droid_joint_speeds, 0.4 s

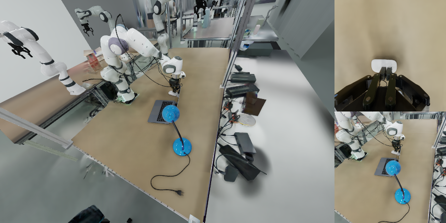R joints -11 30 34 -118 -17 133 -49, 500 223 51, -17 1 -99, 98 -11 -17, 0. Camera 881 -598 745, -36 56 -75, 90 41 -12

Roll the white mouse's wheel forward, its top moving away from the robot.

[0.01, 0.03, -0.02, -0.01, -0.02, 0.04, 0.01, 1.00]
